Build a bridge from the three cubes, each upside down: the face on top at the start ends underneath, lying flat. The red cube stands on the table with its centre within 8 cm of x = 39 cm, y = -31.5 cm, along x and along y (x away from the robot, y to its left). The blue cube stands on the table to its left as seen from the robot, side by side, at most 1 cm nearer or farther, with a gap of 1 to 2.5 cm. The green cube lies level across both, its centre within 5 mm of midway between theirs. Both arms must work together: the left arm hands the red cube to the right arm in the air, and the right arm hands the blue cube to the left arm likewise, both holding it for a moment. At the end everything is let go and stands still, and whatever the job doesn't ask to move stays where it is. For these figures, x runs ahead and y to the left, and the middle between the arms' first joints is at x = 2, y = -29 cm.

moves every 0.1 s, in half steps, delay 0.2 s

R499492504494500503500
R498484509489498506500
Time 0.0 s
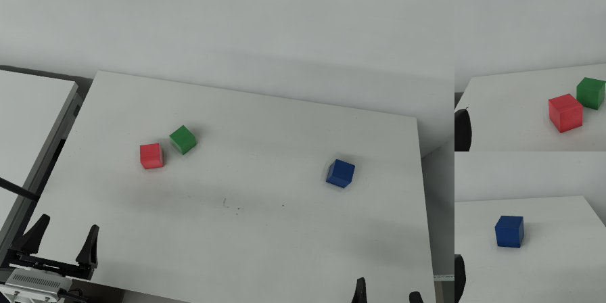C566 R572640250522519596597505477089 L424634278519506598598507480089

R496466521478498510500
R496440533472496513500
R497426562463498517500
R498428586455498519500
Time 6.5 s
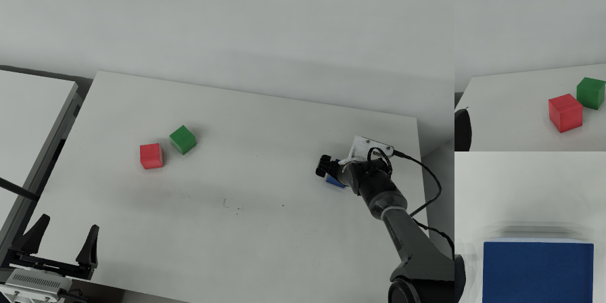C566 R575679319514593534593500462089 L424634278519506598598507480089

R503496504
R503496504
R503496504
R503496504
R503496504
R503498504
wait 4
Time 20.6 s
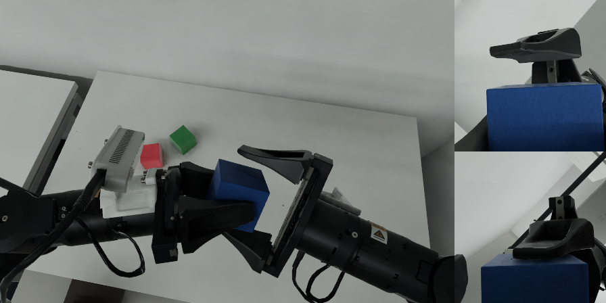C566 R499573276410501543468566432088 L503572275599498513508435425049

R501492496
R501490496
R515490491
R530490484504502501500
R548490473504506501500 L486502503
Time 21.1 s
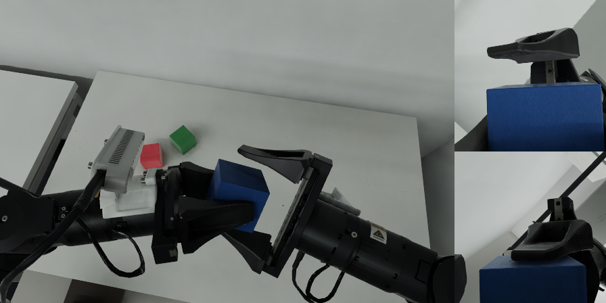C566 R499574276410501543468566432088 L503572275599498513508435425049

R560486460507508503500 L474502501
R553484460507510505500 L464522505503500507490
R540486466505510505500 L460542505507504517490
R526486475505508505500 L481574518516508534490
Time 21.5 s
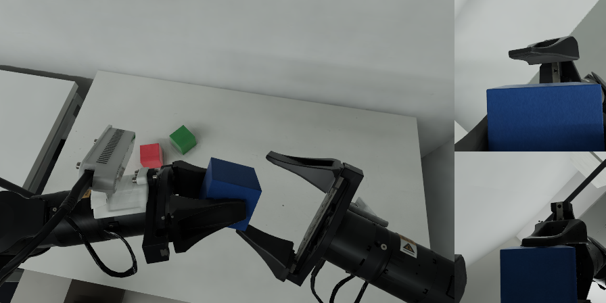C566 R509574273412501548465567434088 L499572275599497514509436424049

R519488482503506506500 L501598528523512545490
R510490488 L518618539526516552490
R505490493 L523626549529516556490
R501490494 L520630553531518555490
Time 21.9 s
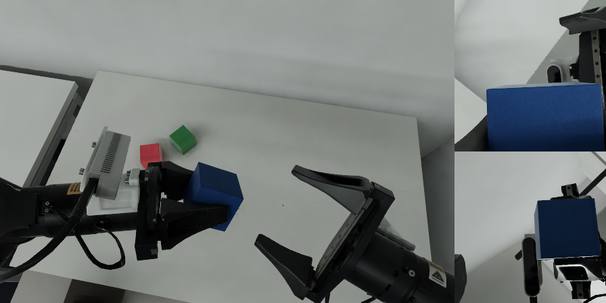C566 R512573270414500552462567436088 L497584278598517508516447417049

R501490496 L516628552530520553490
R501490496 L513628548530524553490
R501490496 L510628543530528553490
R501488496 L504628542528530552490
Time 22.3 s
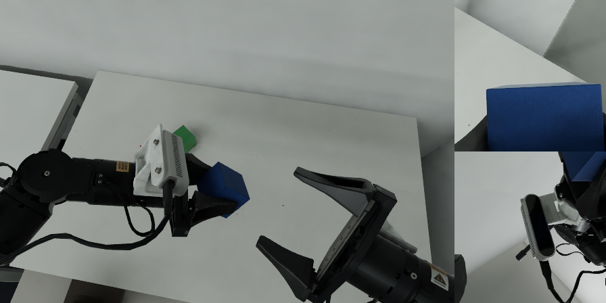C566 R512573270415500552461567436088 L499605286589546502520466408049

R501488496 L497628541528530552490
R501490496 L493628540528532550490
R499492496 L489628541528536550490
R499492496 L485632539525538548490
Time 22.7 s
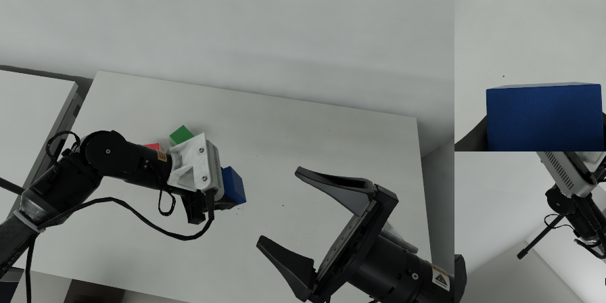C566 R513573270415499552461566436088 L499627293571570495510484402049

R499492496 L481636538525540548490
R499492496 L479634528520536541490
R500494498 L480628522516530532490
R500494498 L487602517512520520490
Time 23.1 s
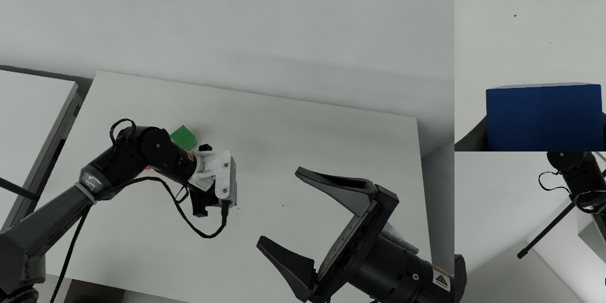C566 R512573270415499552461566436088 L497650298548587489491492401049

L490584510510512512490
L491560506507506507490
L493542503507504505490
L494524501507504503490
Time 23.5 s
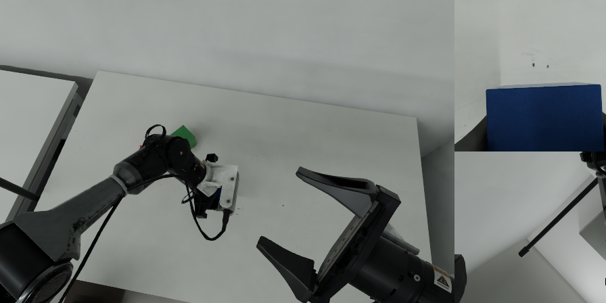C566 R512572270414498552460566437088 L496666300541591487483494402049

L494514499506502501490
L494506499506502501490
L496502499
L496498499
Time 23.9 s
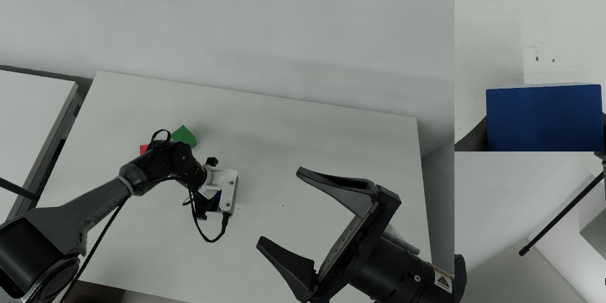C566 R512572270414498552460567437088 L496670300541591488483495402049

L493498497
L493498497
L493498497
L493498497
L494498499
L493496497
L496496499
L496496499
L496496499
L494496499
L494496499
L494496499
L494496499
L494496499
L496496499
L498494500
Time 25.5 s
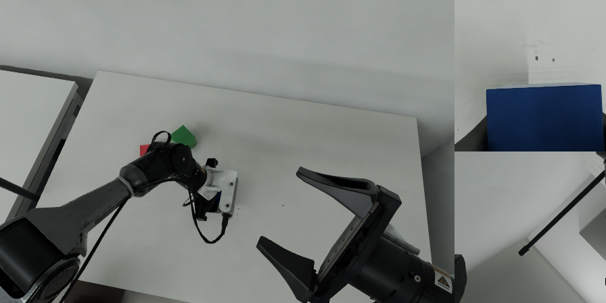C566 R512572270414498552460567437088 L496671300540591488483495402048

hold
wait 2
L498504500500502502490
L498510500501504504490
L498512500
